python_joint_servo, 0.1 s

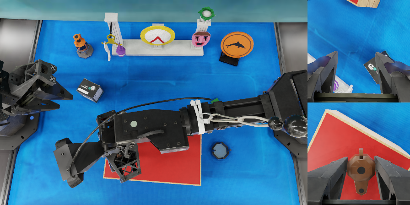R joints 9 36 -31 5 71 -19, -103 97 131, -11 23 -97, 90 44 1, 30. L joints 12 -46 52 -17 51 91, 2 220 206, -10 -58 -81, -33 79 -52, 44. Camera -137 -2 687, 28 1 -96, 2 -100 -1
right.servo_j([0.155, 0.622, -0.536, 0.082, 1.245, -0.323])
right.gripper.move(0.030)
left.servo_j([0.209, -0.800, 0.902, -0.291, 0.898, 1.580])
left.gripper.move(0.044)

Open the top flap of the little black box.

right.servo_j([0.167, 0.656, -0.515, 0.068, 1.240, -0.309])
right.gripper.move(0.000)
